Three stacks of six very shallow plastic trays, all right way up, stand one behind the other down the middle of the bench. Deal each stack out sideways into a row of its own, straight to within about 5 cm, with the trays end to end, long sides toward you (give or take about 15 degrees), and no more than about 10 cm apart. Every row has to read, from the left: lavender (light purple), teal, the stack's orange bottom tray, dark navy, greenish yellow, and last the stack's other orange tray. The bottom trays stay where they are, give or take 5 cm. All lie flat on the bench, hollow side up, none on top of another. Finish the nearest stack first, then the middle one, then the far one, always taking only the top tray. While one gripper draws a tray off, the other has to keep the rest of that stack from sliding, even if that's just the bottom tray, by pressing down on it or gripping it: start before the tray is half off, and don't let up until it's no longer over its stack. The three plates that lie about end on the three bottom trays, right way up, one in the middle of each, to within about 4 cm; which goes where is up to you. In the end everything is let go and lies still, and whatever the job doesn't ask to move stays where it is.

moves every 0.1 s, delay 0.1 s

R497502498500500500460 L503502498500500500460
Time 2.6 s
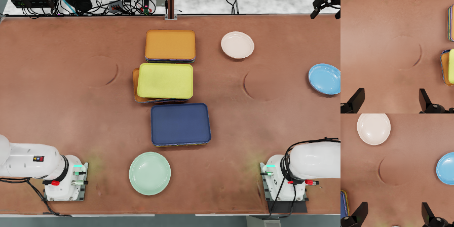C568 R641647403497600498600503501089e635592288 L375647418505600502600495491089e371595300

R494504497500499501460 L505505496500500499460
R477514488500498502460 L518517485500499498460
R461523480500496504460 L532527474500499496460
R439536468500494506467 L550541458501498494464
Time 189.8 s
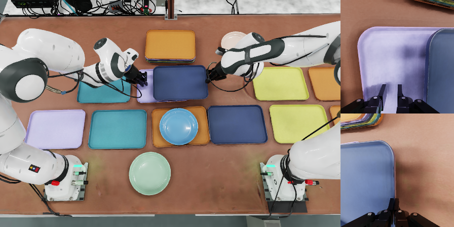C568 R548746395457590499590543502004e628608327 L463753394541591498591459502021e393611325

R499498502 L504504504503499497500
L504505503502500497500
L504506503502500497500
L504507503502500497500
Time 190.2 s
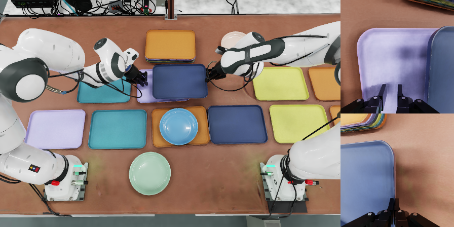C568 R548745395456590499590544502004e627608327 L463753394541591499591459502021e393611326

L504507503502499497500
L504507503502499497500
L505507503503499497500
L505507503503499498500
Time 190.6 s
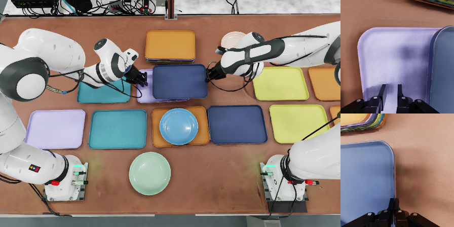C568 R548745395457590499590544502004e627608327 L463754394542591498591458502021e393612326

L505506503503499498500
L504506503502499498500
L504505503502499498500
L504505503502499498500
L504505503502499498500
L504505503502499498500
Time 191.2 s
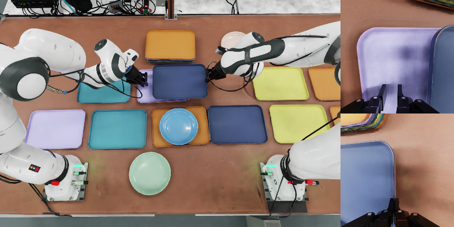C568 R548745395457590499590543501004e627608327 L463755394542591499591458502021e393612327

L503505502
L502505501
L501505500
L500505500
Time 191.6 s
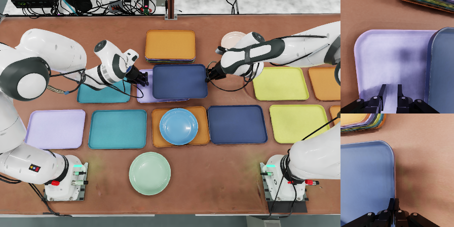C568 R548745395457590499590544501004e627608327 L464755395543590501590457502021e393612327

L499505499
L499505499
R504501500 L499505499
R507501500 L499505499
R526501501 L499505499
R544500501 L499505499
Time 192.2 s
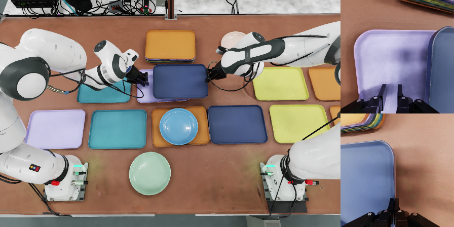C568 R549746396457590499590543501004e628608327 L464755395544590501590456502021e393612327

R568499501 L499505499
R586497500 L499505499
R596495497 L499505499
R599494495 L499505499
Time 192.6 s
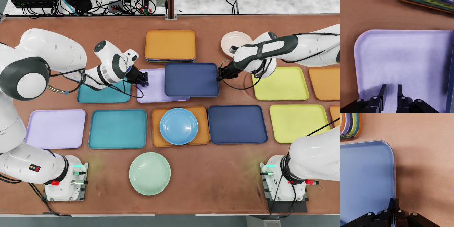C568 R568747398456590501590544499004e635606325 L464755395544590501590456502021e393612327

R593500494499497500496 L499505499
R587506493499497500496 L499505499
R567513493499497501496 L499505499
R550518494499497501496 L499505499
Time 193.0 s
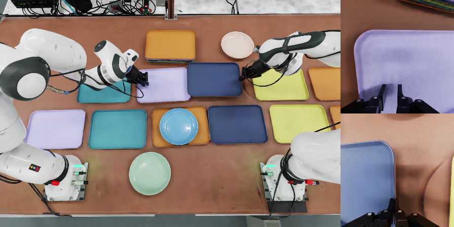C568 R599749399457590501590543499004e644604320 L464755395544590501590456502021e393612327

R526515494499496501496 L499505499
R508513496499496502496 L499505499
R497513497498495502496 L499504499
R495514498499495502496 L499502499
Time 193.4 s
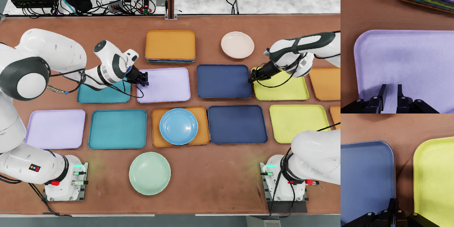C568 R609752397457590501590543498004e648604320 L464755395544590501590456502021e393612327

R496514499499496501496 L499491499
R497514501499496501496 L499480499
R498512502500496501496 L499469499
R498510503500496501496 L499459498
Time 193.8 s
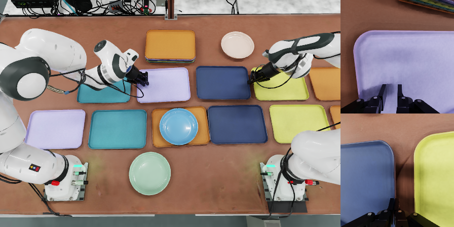C568 R609754396456590500590544498004e649605321 L465754396544590502590456502021e393612326

R498508504501496500496 L495461495
R498507505501496500496 L490467492
R498507505501496500514 L472480488498499502500
R498507504500496500513 L455492483498497503500
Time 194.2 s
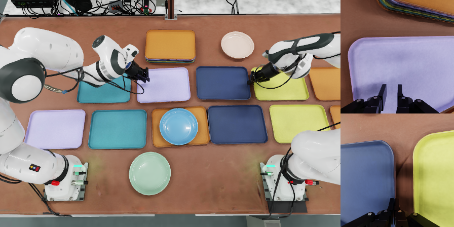C568 R609754396457590500590543498004e649606322 L466748398546589503589454502021e392610324

R497507504500497501513 L445498480498497503500
R498506504 L442498480499497502500
R499504503 L458495483
R500502501 L475493486
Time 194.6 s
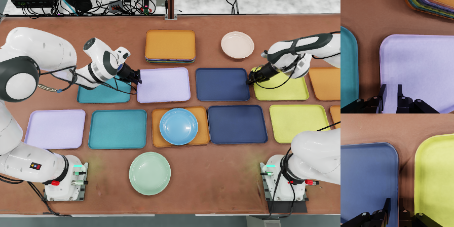C568 R608756397456590499590544501017e650607323 L453751395544590502590456505021e389608324

R505491500 L492495488
R509480499 L502499490
R512472498500500500505 L505503491
R515465496499500500505 L505507493
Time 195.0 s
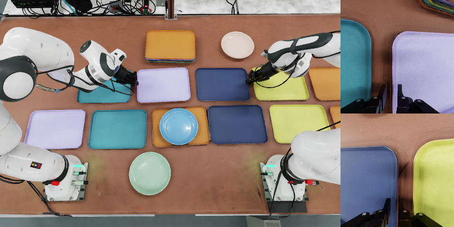C568 R609755399455590500590545501017e650607323 L451753394544590503590456506021e388608324

R503467493 L502507495
R488472491 L501505496
R458477488
R434481486 L501496500
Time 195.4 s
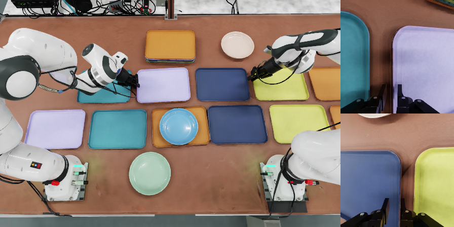C568 R607750400455589499589545503022e647605321 L451756392543590502590457506021e388610325

R414482485 L501494501
R406483487500503498500 L501493501
R405484488500503498500 L501494500
R406485490500504498500 L500495499
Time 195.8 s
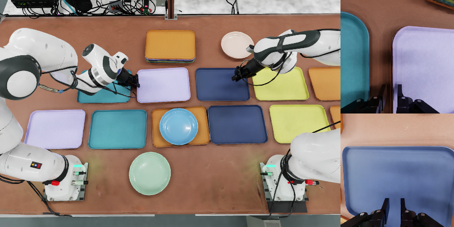C568 R583747398455589497589545504022e641605322 L452756393544590503590456506021e389610325

R408485494500504499500e461502503 L499495498
R408487497500504500500 L498495499
R408490499500503500500 L498496499
R407493501 L497496499
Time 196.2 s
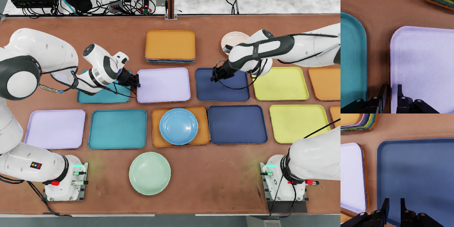C568 R549742394456590498590544504022e627606324 L453756393544590503590456505021e389610325

R409495502 L497497498
R410496503499503500500 L497498497
R425497505499503501500 L498500496
R439496506500503501500 L498500495
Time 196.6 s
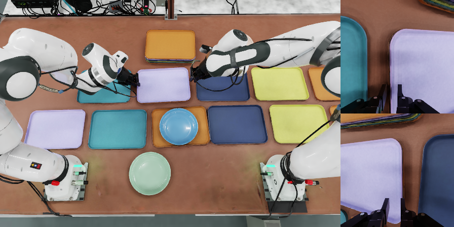C568 R525740393457590498590543504022e617610327 L452755393543590504590456505021e389609325

R463497506500503501500 L499500496
R482497507500503500500 L500500497
R495496507499503500500
R500495506499503500500
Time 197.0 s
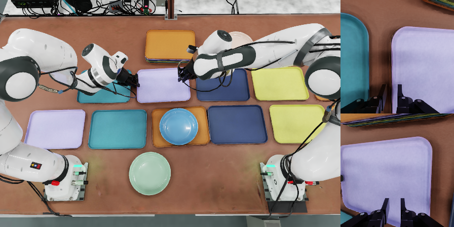C568 R512741393456590498590544504022e611614330 L452755393543590503590457505021e389609324

R500494503499503500500
R500494501
R499494500
R499495499
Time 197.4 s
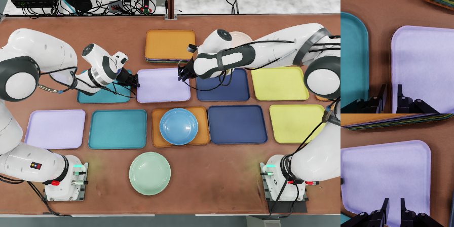C568 R513741395456590499590544503022e610614330 L452755392543590503590457505021e389609324

R500495498
R500496497
R501497497
R501497497
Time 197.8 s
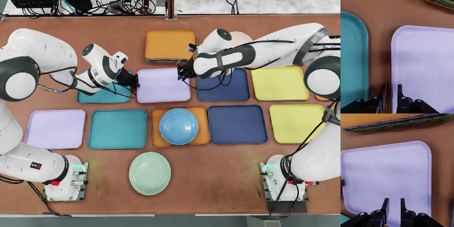C568 R512740395456590499590544501022e610614330 L452755392543590503590457505021e389609324

R502497498
R502497499
R503497499
R503498500
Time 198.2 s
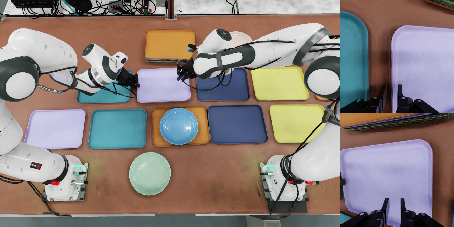C568 R512740395456590499590544501022e610614330 L452755392543590503590457506021e389609324

R503498500
R503499500
R502500499
R501501498
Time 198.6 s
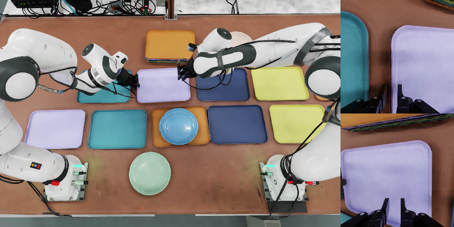C568 R512739395456590499590544501022e611614330 L452755392543590503590457506021e389609324

R501501498
R501501498
R502501498
R502501499
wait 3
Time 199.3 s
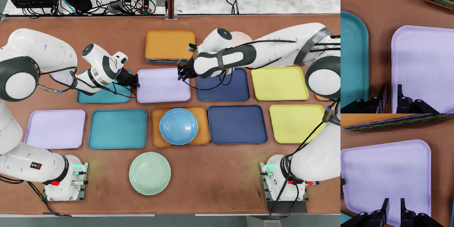C568 R512740395457590499590544501022e611614330 L452755392543590503590457506021e389609324

hold
L500500501500500500478
L500500501500500500478
L500500500500500500479
L500500500500500500494
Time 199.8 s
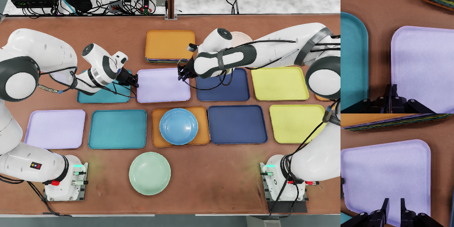C568 R513739395457590499590543501022e611614330 L452755392543590503590457506005e389609324

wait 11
L500497500
L500495500
L500485500
L500476500
L499475500
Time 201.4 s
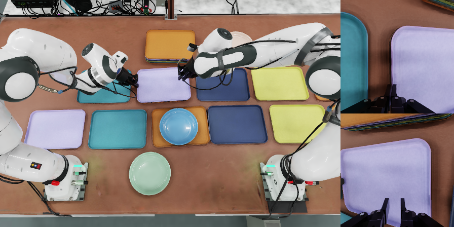C568 R513739395456590499590544501022e611614330 L452754392544590503590456506004e388608323

L497478499
L487486497
L477494495500502502496
L459499495500504503496
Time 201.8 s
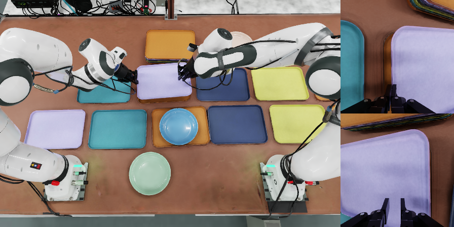C568 R513739395456590499590544501022e611614330 L452747394545589504589455507004e387605320

L444500497500505502496
R499504500 L438499498501506502496
R499507500 L438498498501507502496
R499518500 L454497496501506502496
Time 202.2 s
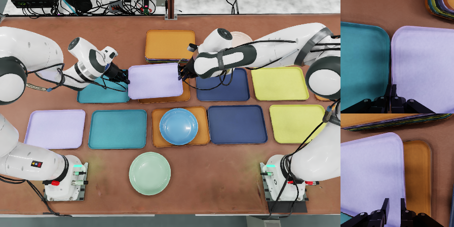C568 R513740395457590499590543501022e611614330 L438748395545589502589455507004e383604319

R498529500 L470496494501506501496
R497539501 L486497493501505501496
R496547502 L494498493501505501496
R495543504 L496498494501505502496
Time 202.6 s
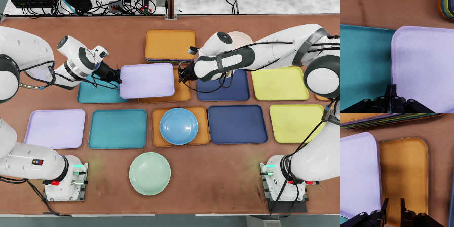C568 R514746393457590499590543501022e610616332 L430748395545589501589455506004e380603318

R494538504 L496499495502504502496
R492526505 L496499495502504502496
R491517506 L496499495502504502496
R490511507 L496498496501503502496
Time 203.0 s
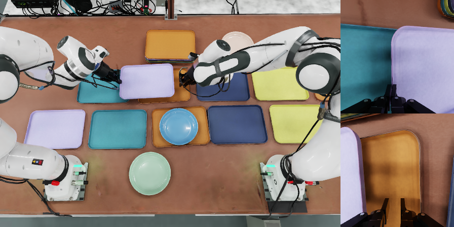C568 R515754393457590499590543501022e610620336 L429748394544590501590456504004e380603317

R490509508 L497498497
R491509508 L498499499
R491510508
R491511507
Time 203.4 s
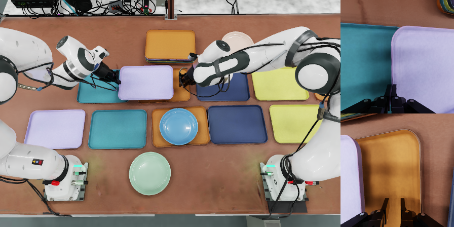C568 R514754393457590499590543501022e609621336 L429747393543590501590457502004e380602316

R491512507
R491513507
R491513507
R491513508
R491512508
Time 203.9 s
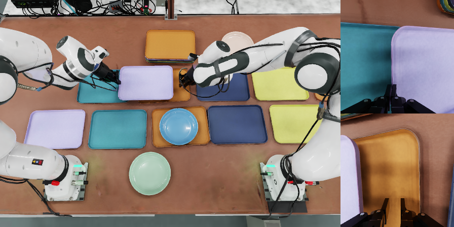C568 R514755393457590499590543501022e609621336 L428747393543590501590457502004e380602316

R491512508
R491512507
R491511507
R491510507
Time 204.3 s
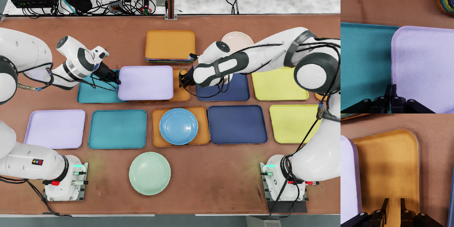C568 R515756393457590499590543501022e609622337 L428747393543590501590457502004e380602316

R491510507
R491509507
R491509506
R493507505
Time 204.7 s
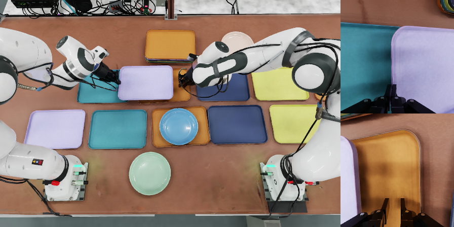C568 R513757394457590499590543501022e608623337 L428747393543590501590457502004e380602316

R497505503
R501505500
R503505498
R503505497
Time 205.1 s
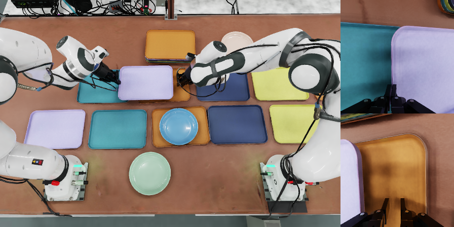C568 R511757395456590500590544501022e607624338 L428747393543590501590457502004e380602316

R503505497
R503505497
R503505497
R503505497
R503505497
R503505497
R503505497
R503505497
R503505497
R503505497
R503505497
R503505497
R503505497
R503505497 L496499500
R503505497 L493499500
R503505497 L474499499
R503505497 L456499499
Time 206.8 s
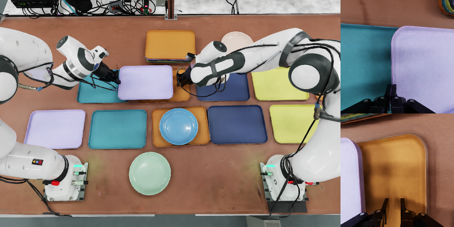C568 R511757395456590500590544501022e607624338 L427748394543590501590457503004e379602317

R503505497 L431499497
R503505497 L413498492500503498496
R503505497 L403495488500503498496
R503505497 L401492486500503497496
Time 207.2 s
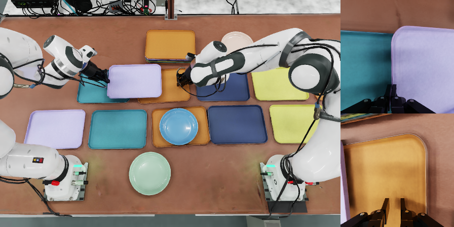C568 R511757395456590500590544501022e607624338 L408750397541591502591458504004e375602317

R503505497 L404488485500503497496
R503505497 L408486485500503497496
R503505497 L411485487501503497496
R503505497 L413485491501503497496
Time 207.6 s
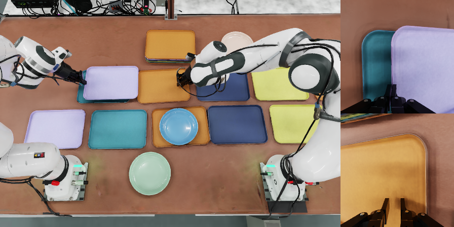C568 R511757395456590500590544501022e607624338 L375751395541591501591459504004e366602317

R503505497 L413486493501503496496
R503505497 L412489495501503496496
R503504497 L411493496501503496496
R503502497 L410498498500503496496
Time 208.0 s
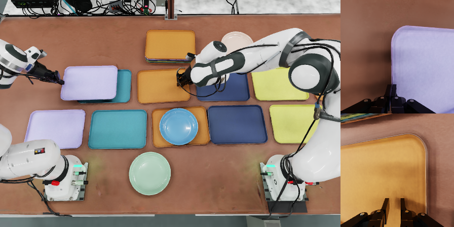C568 R511757395456590500590544501022e607624338 L346747393541591502591459504004e358603316

R503491497 L410501499500503496496
R503480497 L410503501500503496496
R503470497 L410503502500504496496
R504459497 L410503502500504496496
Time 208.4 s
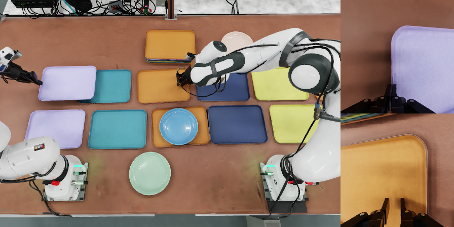C568 R511756396456590500590544501022e607623337 L313747392541591502591459505004e347609321

R507461495499500499508 L419509503500504496496
R509466493498502499508 L427514503500504496496
R524475497498509499507 L451517503501504496496
R539483502497516499500 L471517503501504496496
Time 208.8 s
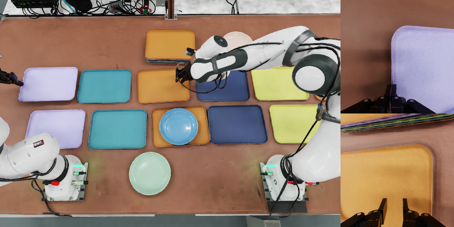C568 R510749398455589502589545502030e608620335 L288750392540591501591460505004e337618327

R564487511497528500500 L489513503501504496496
R584487520499537500500 L500507503501504496496
R598486524499544500500 L505503503502503496496
R605485524499547500500 L506502502502503496496
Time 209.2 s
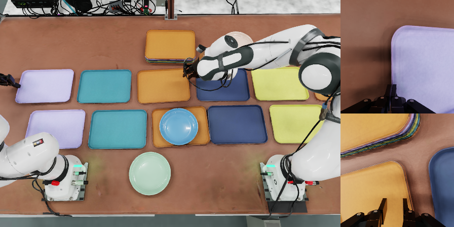C568 R524750406456589512586546479030e612618334 L284755393540591500591460505004e333624330

R605484523499548500500 L506501501502503496496
R604483523499548500500 L506501501503503496496
R602484523500548501500 L506500501503503496496
R600484523500549501500 L506499502503503496496
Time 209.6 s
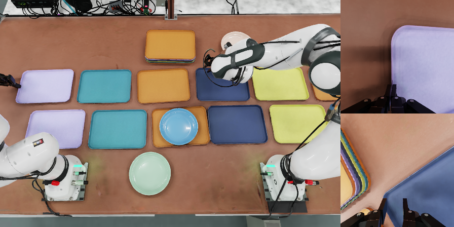C568 R553749419466589531567546442030e616613331 L284756392541591500591460505004e332624331

R597484523500549502500 L506498502503502496514
R594484523500549502500 L506498502503502496513
R584483521501545503500 L505498502503502496513
R576484519501542503500 L504498502502501497500
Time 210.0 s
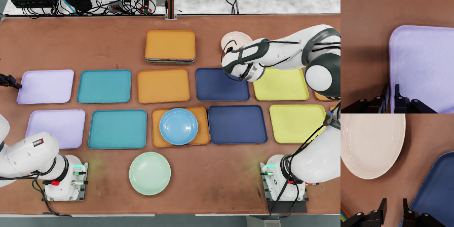C568 R584749430485589544533546418030e614612329 L284756392541591499591459503015e332625331

R553485513501532504500 L501496503502500498500
R535489508501523504500 L499494503
R516495501499514504500 L493484502
R507499497499509504500 L489474502
